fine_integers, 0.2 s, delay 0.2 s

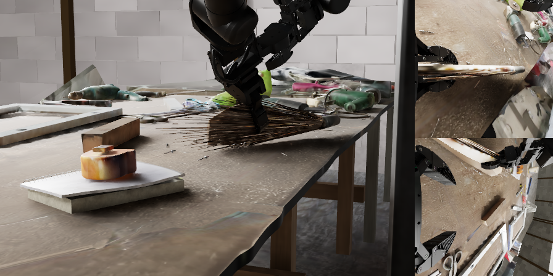R 225 -377 175, 55 61 -57, 81 -57 17, 101. L 170 -92 50, -12 -65 -75, -73 57 -37, 19. Camera -23 1308 243, 21 -96 -16, -98 -21 0
22500,-37712,17462,-22172,-12823,-12665,10063,16973,-9181,5046,10043,-24245,8307,1894

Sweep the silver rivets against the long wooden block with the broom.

22521,-37738,17446,-22173,-12848,-12673,10020,13556,-10455,5417,13902,-22901,9300,0
